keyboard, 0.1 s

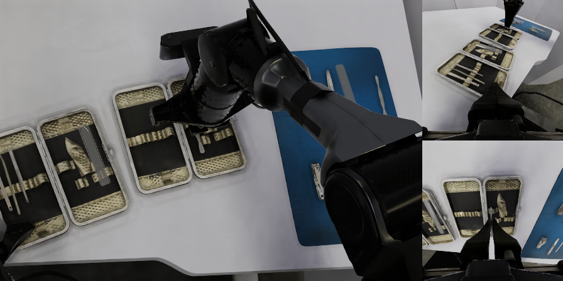R 163 804 320, 1 100 0, 96 -1 29, 4. L -52 834 167, 60 60 53, 72 -11 -68, 0. Camera 851, 21 92 34, 97 -22 0

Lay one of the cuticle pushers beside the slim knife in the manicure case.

R> a14 s4 q1 x4
